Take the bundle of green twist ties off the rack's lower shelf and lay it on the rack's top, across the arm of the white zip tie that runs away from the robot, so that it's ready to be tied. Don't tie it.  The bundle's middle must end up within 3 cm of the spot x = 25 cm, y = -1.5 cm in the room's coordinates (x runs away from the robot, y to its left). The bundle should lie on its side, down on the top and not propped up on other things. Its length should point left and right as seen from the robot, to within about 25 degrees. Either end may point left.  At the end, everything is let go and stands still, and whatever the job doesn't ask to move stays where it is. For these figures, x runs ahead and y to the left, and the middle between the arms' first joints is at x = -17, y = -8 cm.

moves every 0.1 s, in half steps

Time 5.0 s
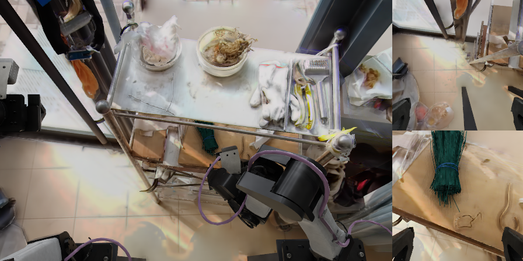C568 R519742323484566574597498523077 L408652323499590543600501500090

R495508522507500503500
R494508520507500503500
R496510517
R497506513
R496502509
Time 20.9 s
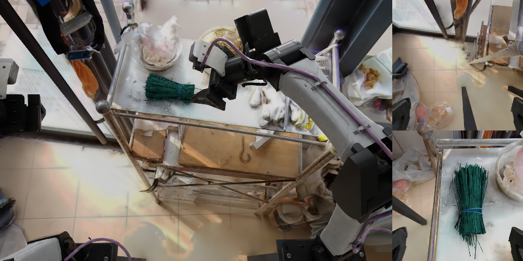C568 R497667350424563511515501599089 L408652323499590543600501500090

done
